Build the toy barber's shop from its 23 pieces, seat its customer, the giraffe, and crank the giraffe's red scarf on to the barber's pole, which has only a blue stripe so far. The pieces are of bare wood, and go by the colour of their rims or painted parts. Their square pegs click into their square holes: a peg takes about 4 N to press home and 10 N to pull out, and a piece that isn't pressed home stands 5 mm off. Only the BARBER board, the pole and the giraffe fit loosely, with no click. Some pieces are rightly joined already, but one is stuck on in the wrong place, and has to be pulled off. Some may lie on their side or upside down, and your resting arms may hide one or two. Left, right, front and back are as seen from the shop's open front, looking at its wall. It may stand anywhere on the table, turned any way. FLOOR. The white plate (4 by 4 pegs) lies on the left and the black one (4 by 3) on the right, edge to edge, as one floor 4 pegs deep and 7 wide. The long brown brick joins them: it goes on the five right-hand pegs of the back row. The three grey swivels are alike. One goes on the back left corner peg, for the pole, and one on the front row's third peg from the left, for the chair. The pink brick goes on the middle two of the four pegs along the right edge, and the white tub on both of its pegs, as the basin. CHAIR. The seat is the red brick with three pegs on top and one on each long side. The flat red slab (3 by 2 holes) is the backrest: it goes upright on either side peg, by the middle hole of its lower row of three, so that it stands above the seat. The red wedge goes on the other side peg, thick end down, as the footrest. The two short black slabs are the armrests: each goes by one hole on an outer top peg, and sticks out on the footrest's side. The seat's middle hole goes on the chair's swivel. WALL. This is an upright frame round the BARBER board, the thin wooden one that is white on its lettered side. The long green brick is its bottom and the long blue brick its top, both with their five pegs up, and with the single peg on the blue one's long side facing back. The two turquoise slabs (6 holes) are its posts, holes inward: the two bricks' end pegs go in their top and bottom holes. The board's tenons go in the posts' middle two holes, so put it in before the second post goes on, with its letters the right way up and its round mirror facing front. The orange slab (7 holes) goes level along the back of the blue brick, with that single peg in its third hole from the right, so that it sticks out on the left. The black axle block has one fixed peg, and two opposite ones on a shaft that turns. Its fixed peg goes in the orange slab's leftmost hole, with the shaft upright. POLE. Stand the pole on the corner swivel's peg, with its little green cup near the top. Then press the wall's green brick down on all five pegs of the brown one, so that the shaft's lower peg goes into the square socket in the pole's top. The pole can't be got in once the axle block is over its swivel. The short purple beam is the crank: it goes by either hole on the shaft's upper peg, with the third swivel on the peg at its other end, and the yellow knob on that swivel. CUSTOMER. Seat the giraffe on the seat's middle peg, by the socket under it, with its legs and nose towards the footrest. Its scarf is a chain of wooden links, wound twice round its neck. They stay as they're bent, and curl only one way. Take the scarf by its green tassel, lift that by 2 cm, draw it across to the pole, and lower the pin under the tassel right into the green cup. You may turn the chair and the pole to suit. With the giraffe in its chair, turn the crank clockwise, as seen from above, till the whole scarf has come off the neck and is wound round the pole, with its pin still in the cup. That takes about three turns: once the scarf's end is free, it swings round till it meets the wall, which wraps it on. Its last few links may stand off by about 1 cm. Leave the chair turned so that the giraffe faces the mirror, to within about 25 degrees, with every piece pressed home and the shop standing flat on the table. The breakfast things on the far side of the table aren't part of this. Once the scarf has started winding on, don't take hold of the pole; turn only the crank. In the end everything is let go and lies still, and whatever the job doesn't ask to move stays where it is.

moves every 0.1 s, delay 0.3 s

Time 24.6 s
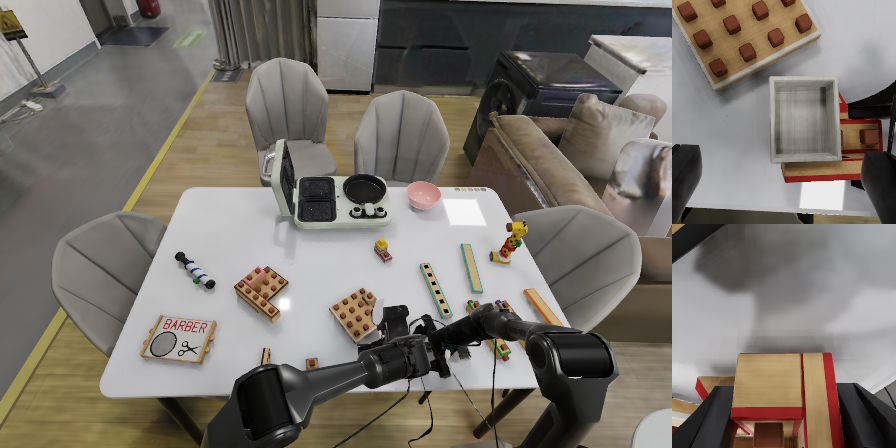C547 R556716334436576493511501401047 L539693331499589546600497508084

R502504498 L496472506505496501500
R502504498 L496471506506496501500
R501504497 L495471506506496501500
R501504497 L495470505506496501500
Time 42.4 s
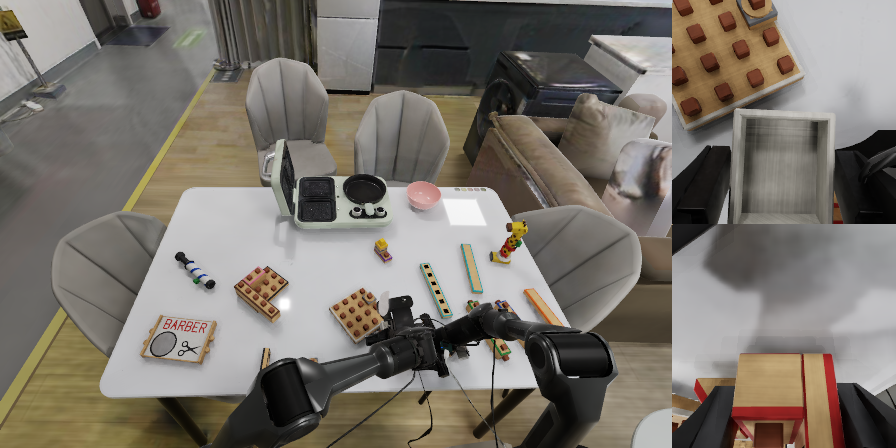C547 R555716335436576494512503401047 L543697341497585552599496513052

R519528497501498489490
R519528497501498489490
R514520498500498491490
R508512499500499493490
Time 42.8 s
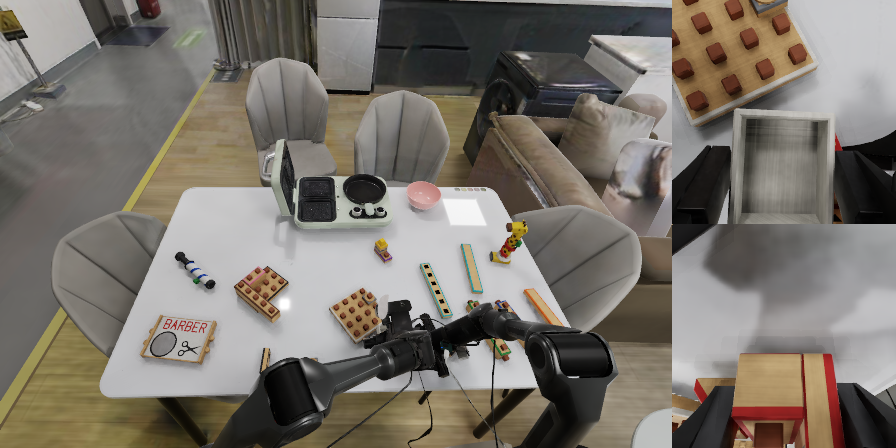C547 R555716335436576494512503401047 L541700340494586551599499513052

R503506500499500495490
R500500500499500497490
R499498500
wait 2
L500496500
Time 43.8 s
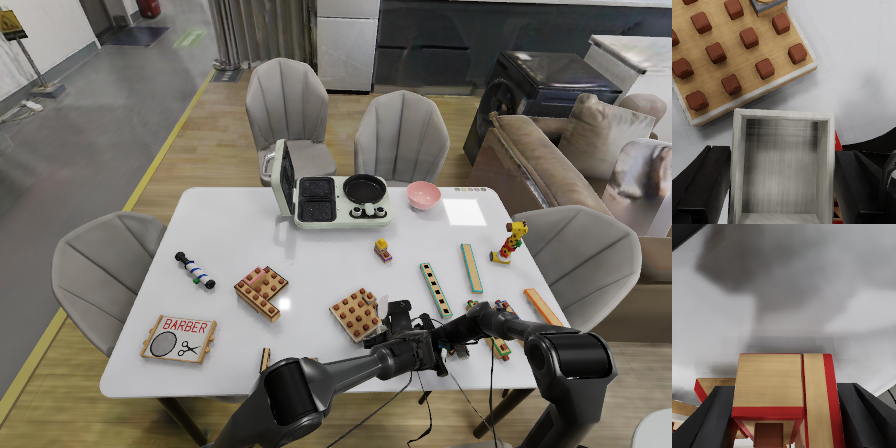C547 R555716335438578494511500401047 L541700340494586551599499512052

L500485500
L500485500
L499484499
L499484499
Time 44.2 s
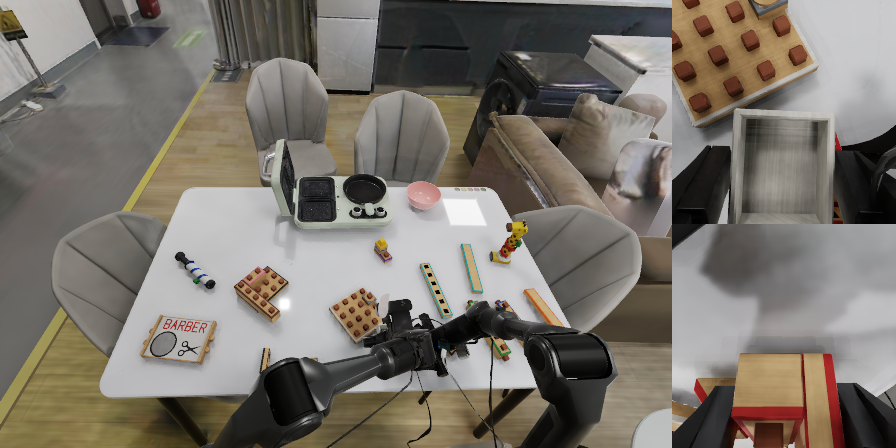C547 R555716335439579493512501401047 L541699340494586551599500512052

L500486500
L500489500
L500491500
L500492499
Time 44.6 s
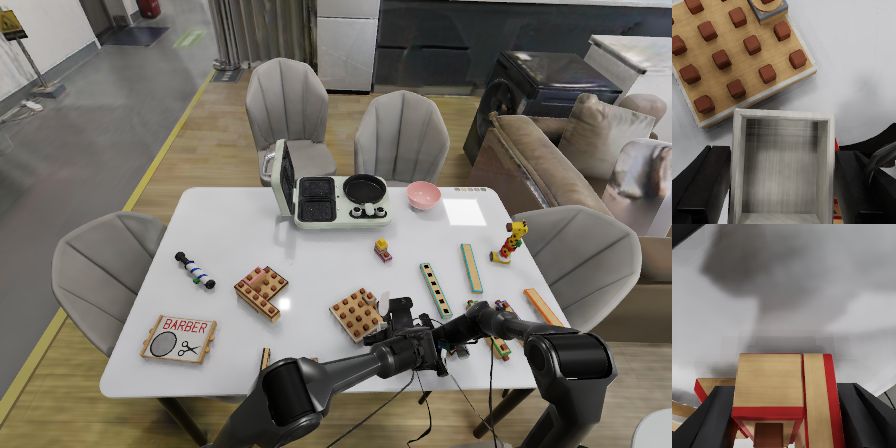C547 R555716335439579493512501401047 L541696340494586551599500512052

L500492499
L500492500
L500493500
L500495500
L500498500
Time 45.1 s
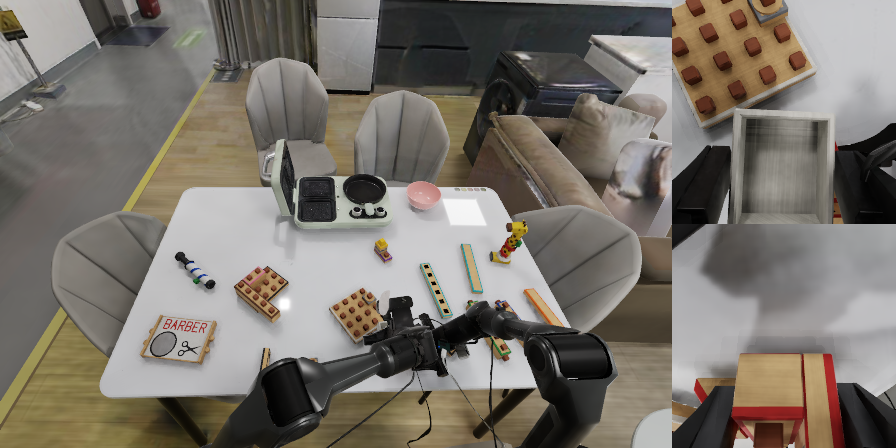C547 R555716335439579493512501401047 L541696340494586551599500512052

hold
hold
hold
R500500500500500500514
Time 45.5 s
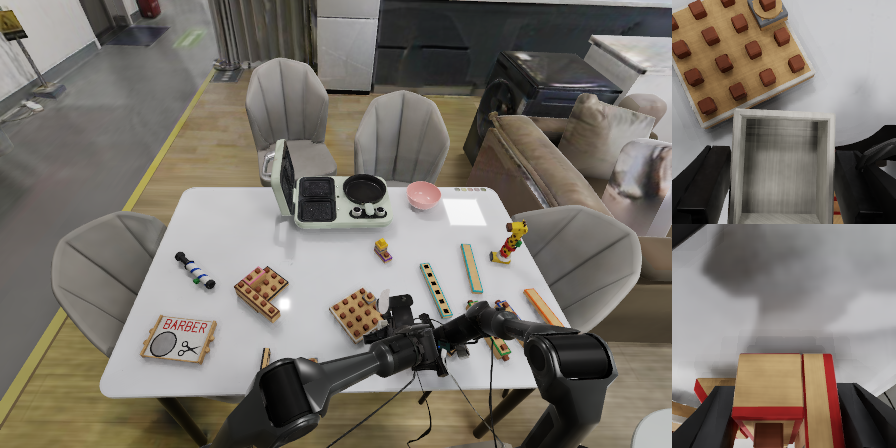C547 R555716335439579493512501401047 L541694340494586551599499513052

R500500500500500500513
R499500500500500500509
hold
R507498502 L489500508497502502490
R516497503 L478500516494504504490
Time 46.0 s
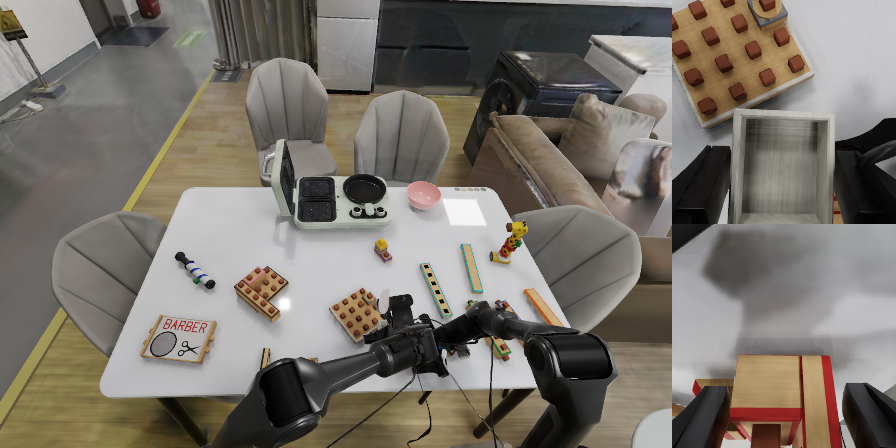C547 R556716334439579493513501401059 L541694340494586551599499512052

R524496503 L469499522492506505490
R527495503 L464500524491507506490
R525496502 L466501520491508505490
R521496501 L466501518491509504490
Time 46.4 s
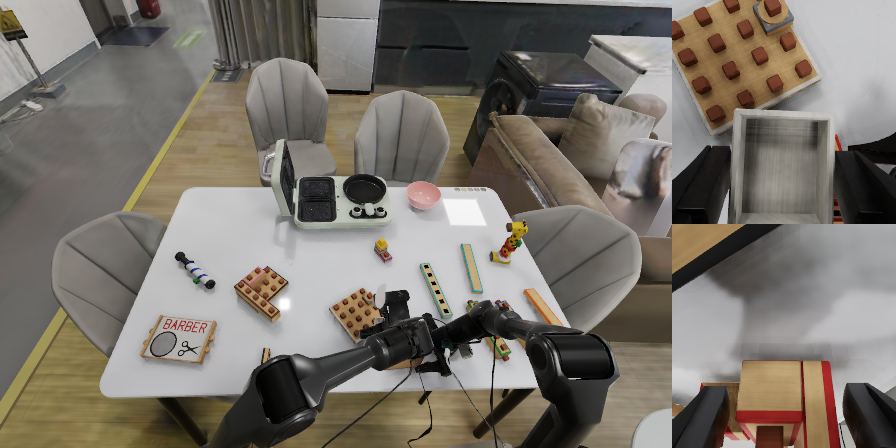C547 R559716335439579493512501401059 L538693343494588548599502510052

R518497500 L465501517491509503490
R516497500 L467501516491509502490
R511498499 L466500515491510501490
R505499499 L465499514491511500490
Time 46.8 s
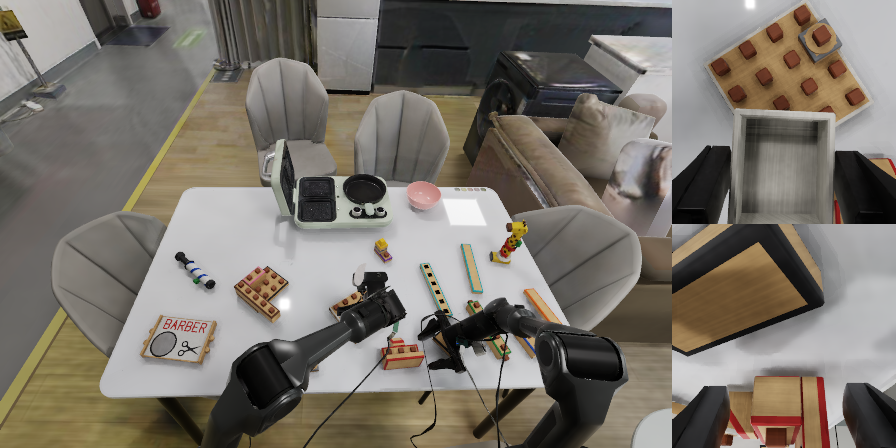C547 R567715337440579494512502401059 L525692351492592539600508502052

R501500498 L468499512492510499490
L468499511493511497490
L467499511494511496490
L473500509494510496490
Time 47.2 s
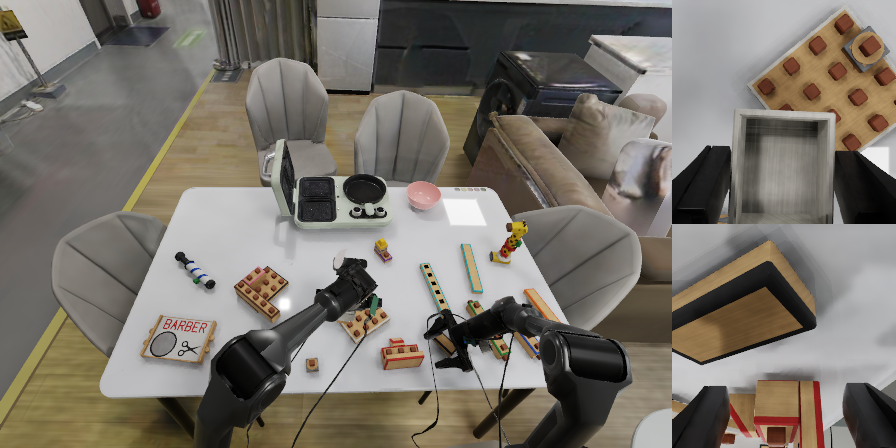C547 R570714337440579494513502401059 L510690358495595531599509489052

L475501514496511495490
L474502518497511494490
L479503515497510493490
L480505519499510492490
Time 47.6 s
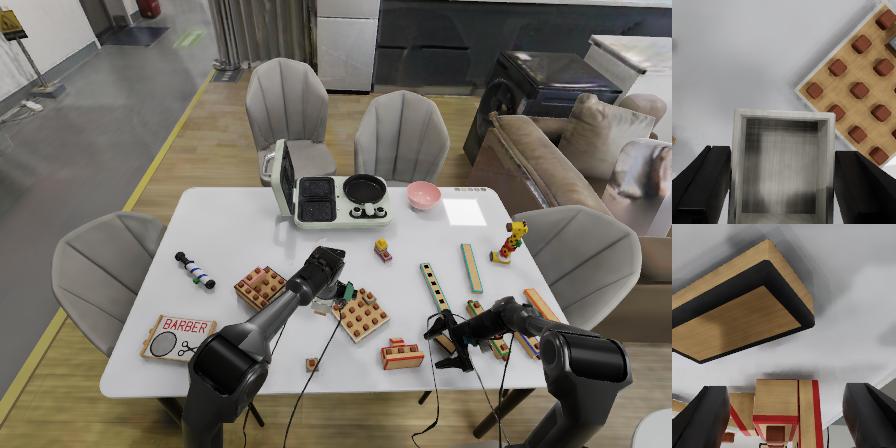C547 R570714337439579494513502401059 L498688362499597525597506478052

L480506524500510492490
L482507525501510492490
L481509527502509491490
L480510529503509491490
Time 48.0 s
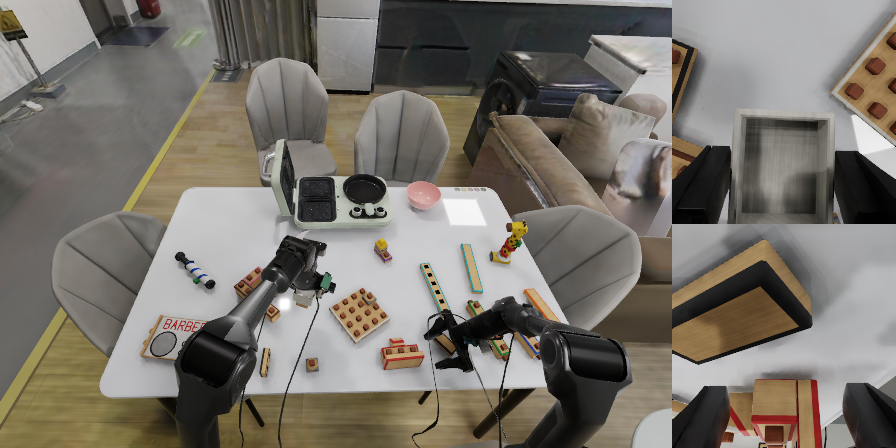C547 R570714337439579493513501401059 L487688367506597522594502466052

L480510530504509491490
L478508531506508491490
L476507530507507491490
L476506530507507491490
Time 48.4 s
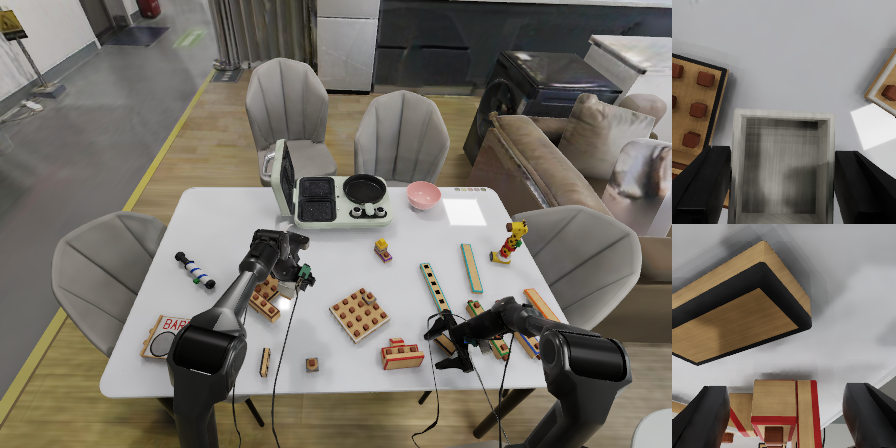C547 R570714337439579493513501401059 L477689373512597522590498457052

L475505529508507491490
L474504529509506491490
L475503527510505491490
L486501522508503492490
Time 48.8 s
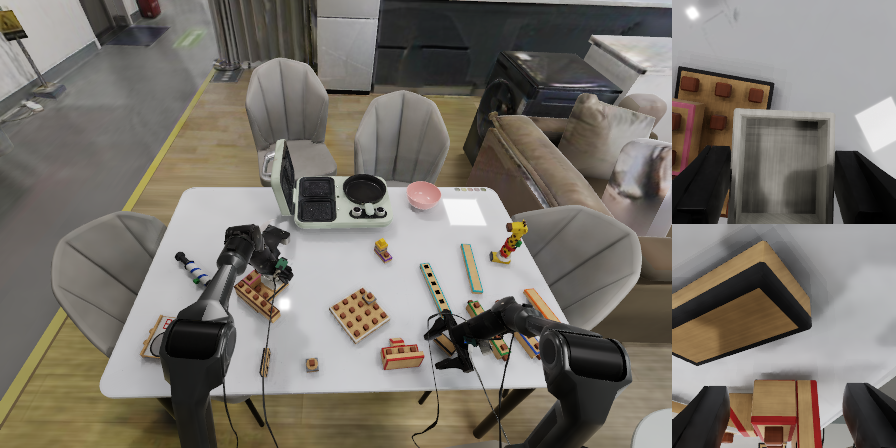C547 R570714337439579493513501401059 L464691381519595525585497447052

L490502519508502493490
L492502517507500493490
L494502517507500493490
L495502516507500493490
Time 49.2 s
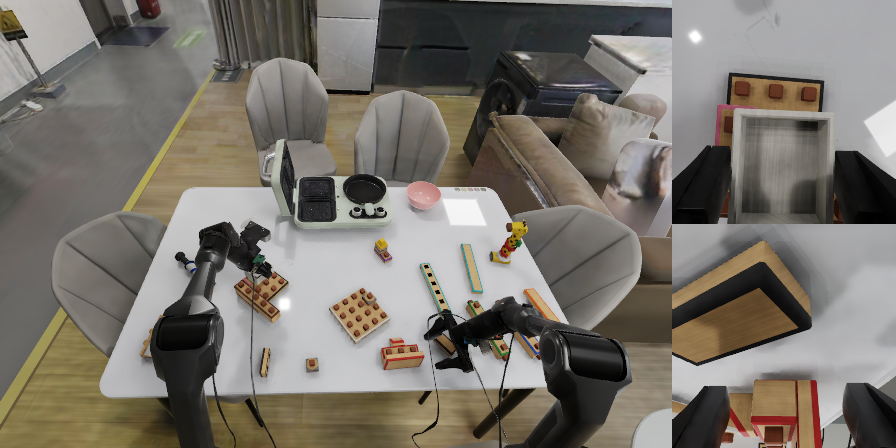C547 R570714337439579493513501401059 L453693385523593530581499441052

L497501516507499493490
L501500514506498493490
L503501513505498493490
L504503512504497493490
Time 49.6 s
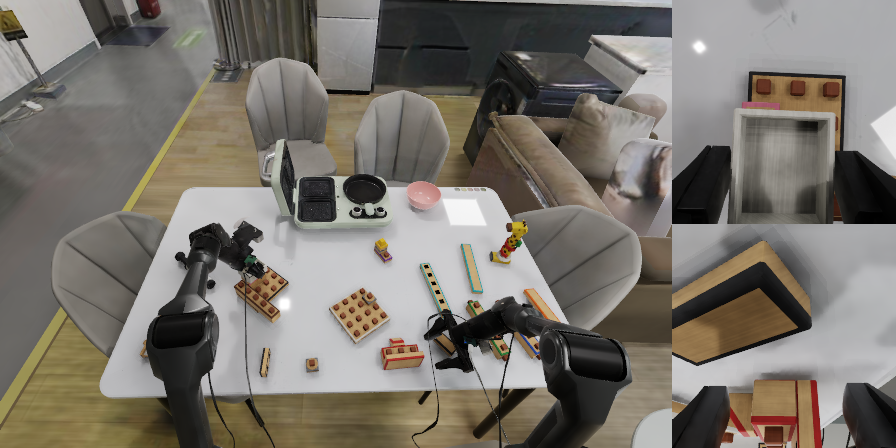C547 R570714337439579493513501401059 L448694387525591532578501438052

L503504512505497493490
L503504513505497493490
L504504512504497493490
L506504510503497492490
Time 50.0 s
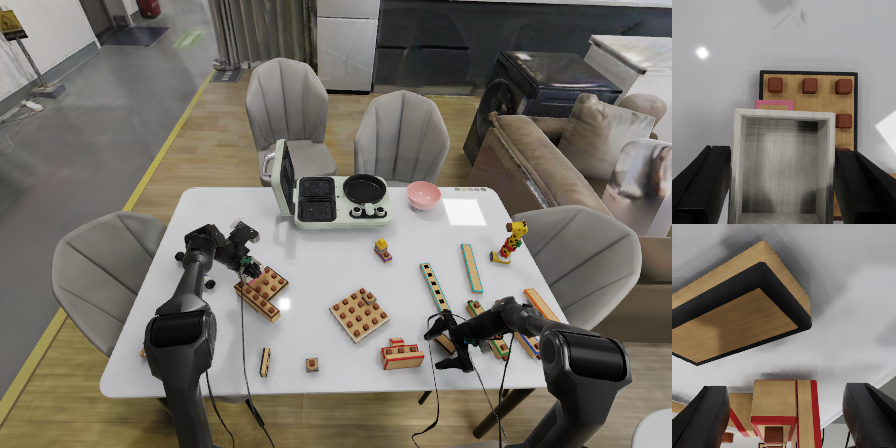C547 R570714337439579493513501401059 L446695388525591533578502437052

L508502509503497493490
L509499509503496493490
L509499508503496493490
L509499508503496493490
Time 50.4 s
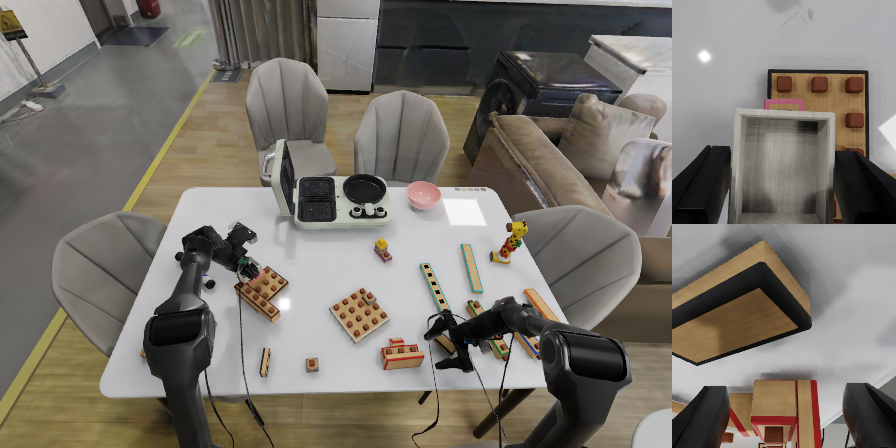C547 R570714337439579493513501401059 L445696389526590534577502436052

L509499508503496493490
L508499507502497494490
L506500504501498495490
L504500502501499497490
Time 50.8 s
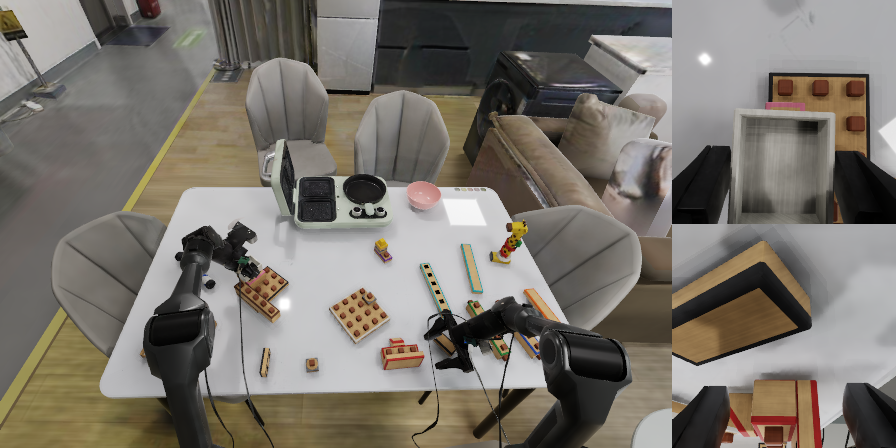C547 R570714337439579493513501401059 L445696390527590536578502437052

L502499501
hold
hold
hold
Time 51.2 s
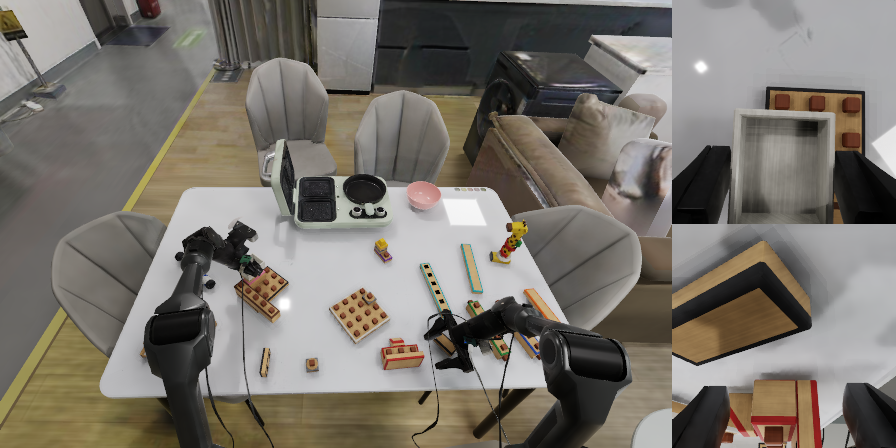C547 R570714337439579493513501401059 L447696391530588538579500439052

L500502500497500500490
L500504500494500501490
L500503500495500501490
L500502499496500501490
hold
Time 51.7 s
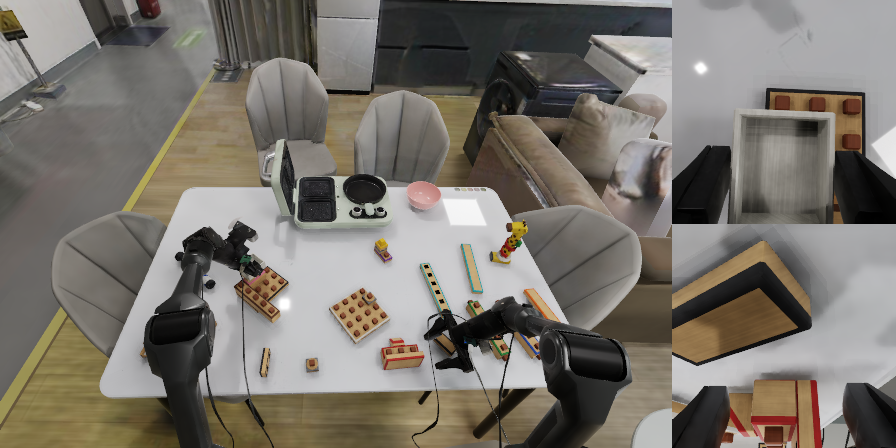C547 R570714337439579493513501401059 L447697391530588537579499439052

hold
hold
hold
hold
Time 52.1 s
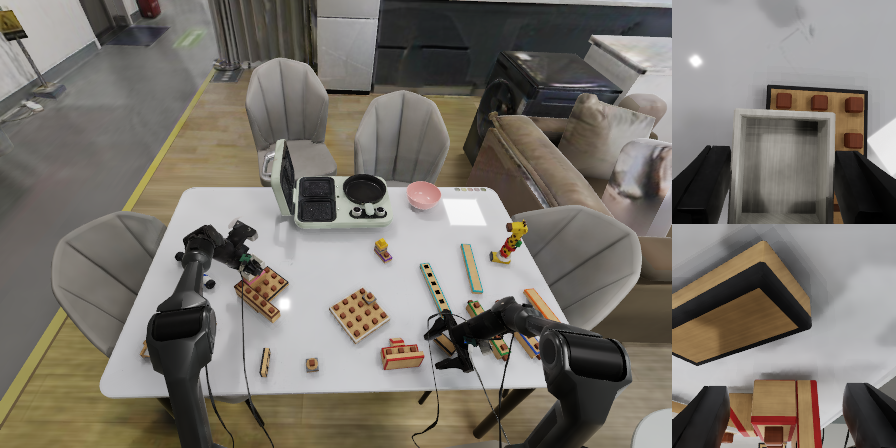C547 R570714337439579493513501401059 L447697392530589535579497439052

hold
hold
hold
L502500499
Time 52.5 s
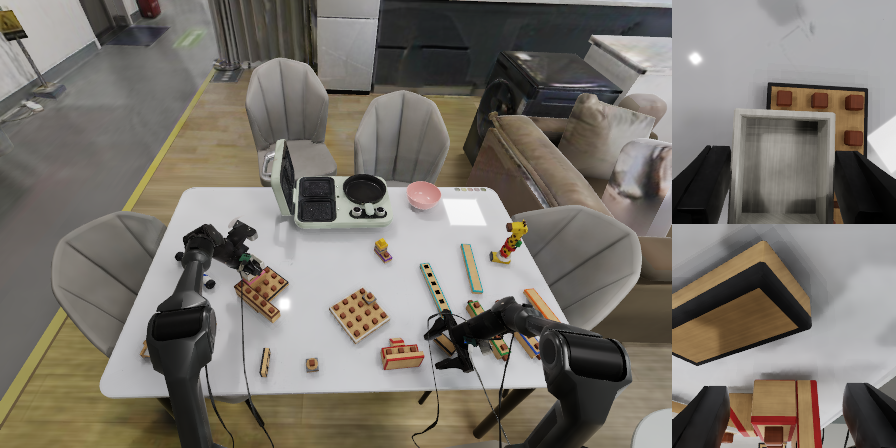C547 R570714337439579493513501401059 L446697391529589534579497439052

L503501499500501500490
L502501499
hold
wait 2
L501502499
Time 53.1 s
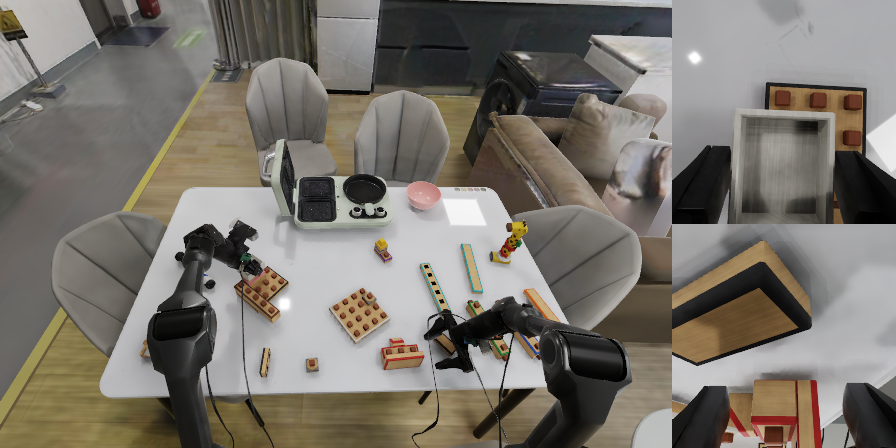C547 R570714337439579493513501401059 L447697391529589534579497439052

L501503499
L501504499
L501504500
L501504500
L500505499
L500507499
L500509498
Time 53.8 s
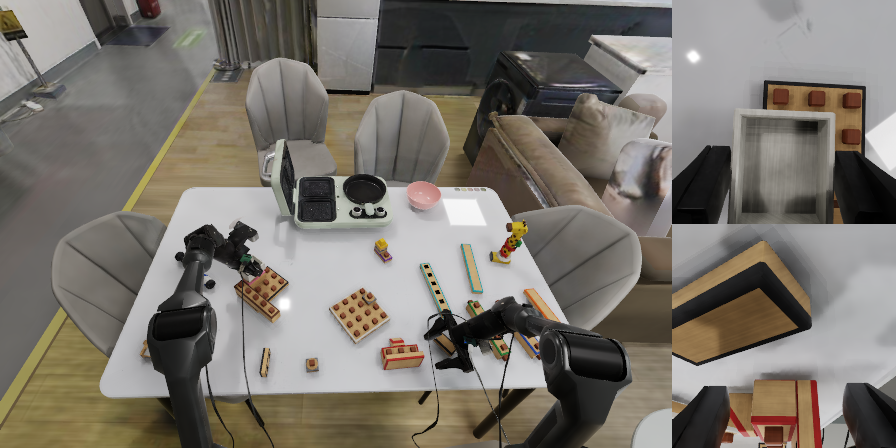C547 R570714337439579493513501401059 L447698391529590533579497439052

L499507499
L500504499
L500504499
L500504499
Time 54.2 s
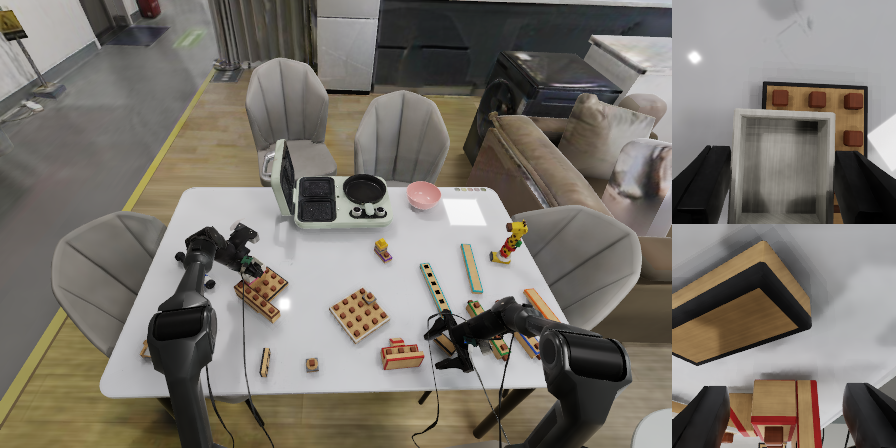C547 R570714337439579493513501401059 L447699391529590534579497439052

L500504499
L500504499
L500504499
L500503499
L500503499
L500503499
L500503499
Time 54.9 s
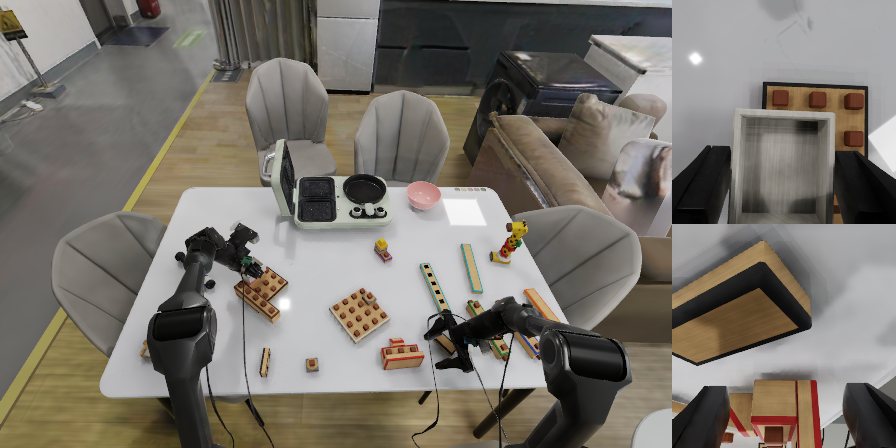C547 R570714337439579493513501401059 L447699391529589534579498439052

L499512497496500500490
L498523494493500500490
L497531489491500500490
L496540484488501501490
L495541482487501501490
L496542480486502501490
L496540481487502501490
L496539481487502501490
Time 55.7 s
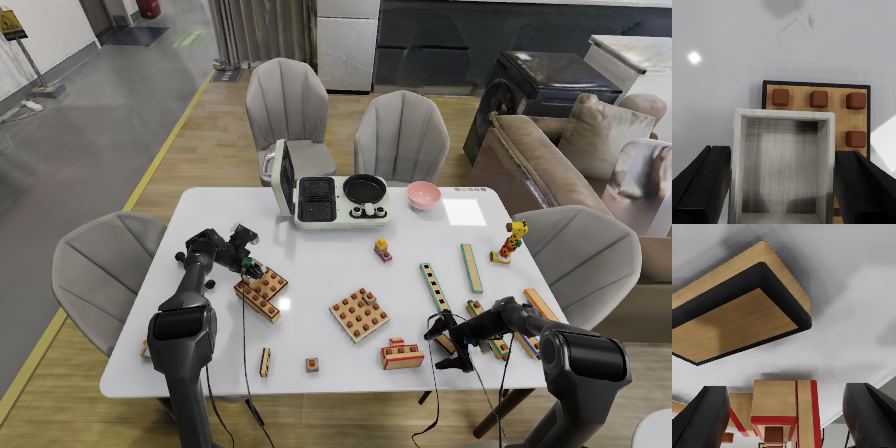C547 R570714337439579493513501401059 L447701391529589534579497439052

L498517492494500500490
L501494503501499499490
L500498502
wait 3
L500500500500500500514
L500498500500500500514
L500498500500500500509
L500495500
L497486498
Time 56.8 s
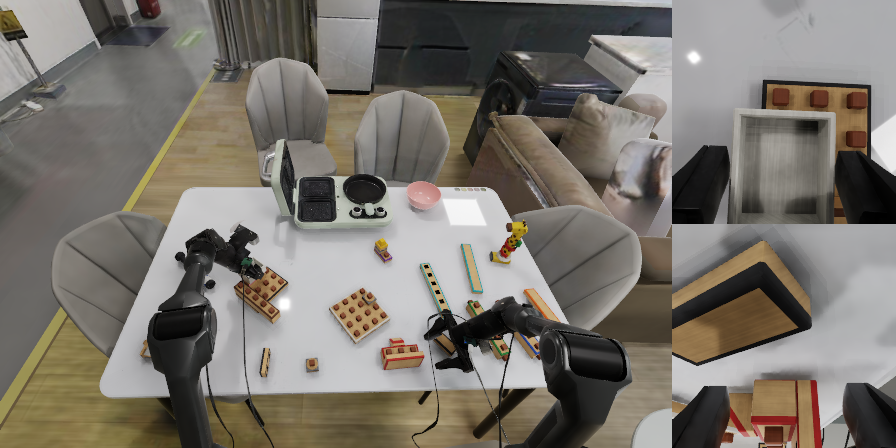C547 R570714337439579493513501401059 L447701391529590533579497439059

L495478496
L494471492502501501500
L491463490502502502500
L493466488502504506500
